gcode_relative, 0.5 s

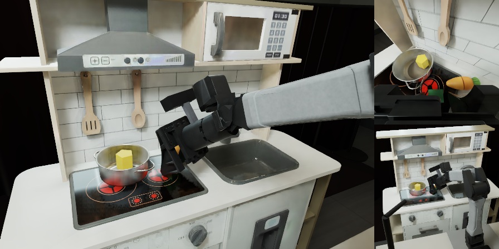R 444 97 28, 68 42 -60, 51 -86 -1, 63. Camera -23 300 355, 82 -41 -39, -43 -90 5

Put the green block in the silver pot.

G91 G1 X0.3 Y0.2 Z0.0 A0.0 B0.1 C0.0 S0.0
